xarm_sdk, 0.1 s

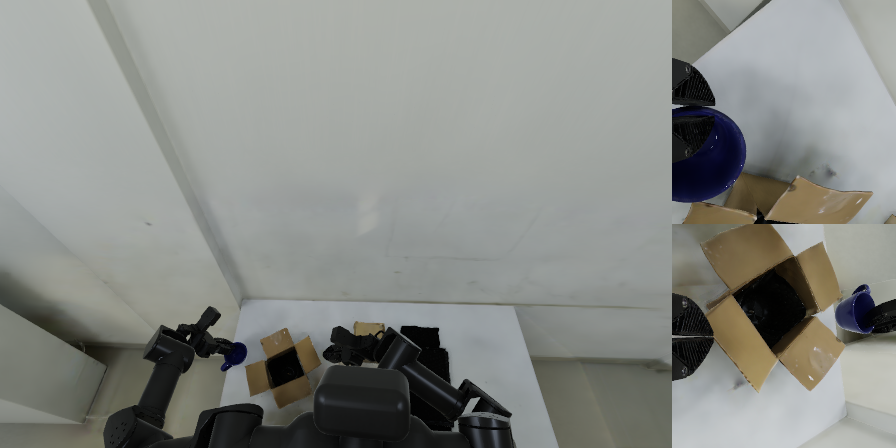R 336 81 183, 13 66 -74, 98 -18 1, 0. L 375 446 118, 22 -44 -87, -67 -71 19, 8. Camera -54 39 1388, 63 2 -78, 3 -100 0
right.set_servo_cartesian([336.2, 80.9, 182.8, 179.6, -41.9, 79.6])
right.set_gripper_position(0)
left.set_servo_cartesian([374.7, 446.5, 118.2, 167.5, -27.0, -37.5])
left.set_gripper_position(67)

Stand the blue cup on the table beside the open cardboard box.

right.set_servo_cartesian([345.8, 84.8, 162.3, 180.2, -44.4, 80.7])
left.set_servo_cartesian([375.3, 451.8, 83.8, 167.3, -27.0, -37.2])
left.set_gripper_position(0)
